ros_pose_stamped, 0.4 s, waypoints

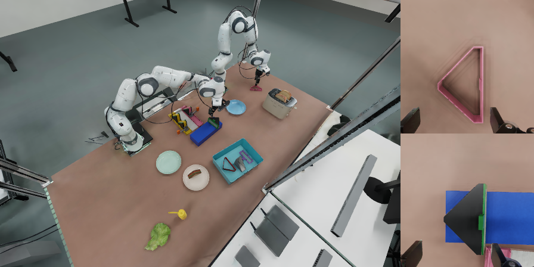R 310 132 170, 1 1 -100, 0 -100 -1, 83. L 252 837 76, 0 0 -100, 65 -76 -1, 84. Camera 871 -572 1204, -40 38 -83, 68 73 0
right_pose: {position: {x: 0.3099, y: 0.1318, z: 0.1697}, orientation: {x: -1.000, y: 0.000, z: -0.007, w: 0.005}}
right_gripper: {position: 0.0833}
left_pose: {position: {x: 0.2519, y: 0.8370, z: 0.0760}, orientation: {x: -0.938, y: -0.347, z: 0.000, w: 0.003}}
left_gripper: {position: 0.0840}

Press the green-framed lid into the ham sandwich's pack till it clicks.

right_pose: {position: {x: 0.3114, y: 0.1301, z: 0.1656}, orientation: {x: -1.000, y: -0.005, z: -0.001, w: 0.002}}
right_gripper: {position: 0.0839}
left_pose: {position: {x: 0.2521, y: 0.8372, z: 0.0763}, orientation: {x: -0.938, y: -0.347, z: 0.000, w: 0.002}}
